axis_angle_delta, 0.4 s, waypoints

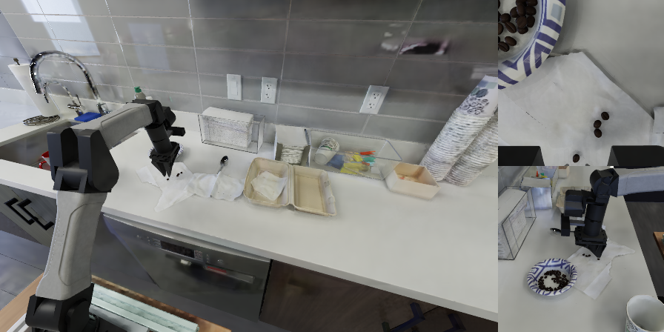R 433 80 35, 14 3 -99, 17 -99 0, 16. Camera 22 -369 482, 76 22 -61, 30 -95 3

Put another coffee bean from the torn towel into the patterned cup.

position: -0.2 -0.1 -2.1; rotation: -0.28 0.96 0.04 2.5; gripper: 1.6
